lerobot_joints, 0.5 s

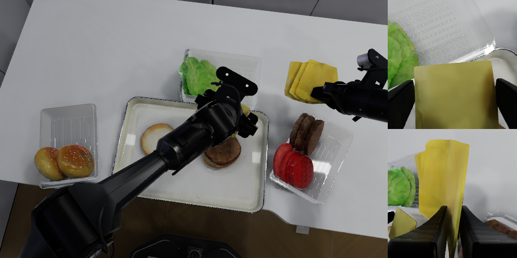R joints -4 107 -86 45 57 -19, 456 -212 149, 42 53 -74, 3 -82 -57, 12. L joints -42 116 -98 12 46 -25, 413 -28 88, 48 -18 -86, -40 -92 -3, 80. Camera 142 17 755, 30 5 -95, 15 -99 0
{"right_j1.pos": -3.7, "right_j2.pos": 107.0, "right_j3.pos": -85.7, "right_j4.pos": 44.9, "right_j5.pos": 56.7, "right_j6.pos": -19.0, "right_grip.pos": 12, "left_j1.pos": -41.9, "left_j2.pos": 116.2, "left_j3.pos": -98.2, "left_j4.pos": 12.3, "left_j5.pos": 46.5, "left_j6.pos": -24.8, "left_grip.pos": 80}

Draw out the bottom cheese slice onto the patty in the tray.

{"right_j1.pos": -3.7, "right_j2.pos": 107.0, "right_j3.pos": -85.7, "right_j4.pos": 44.9, "right_j5.pos": 56.7, "right_j6.pos": -19.0, "right_grip.pos": 7, "left_j1.pos": -47.0, "left_j2.pos": 108.7, "left_j3.pos": -83.1, "left_j4.pos": 18.3, "left_j5.pos": 40.5, "left_j6.pos": -34.6, "left_grip.pos": 75}
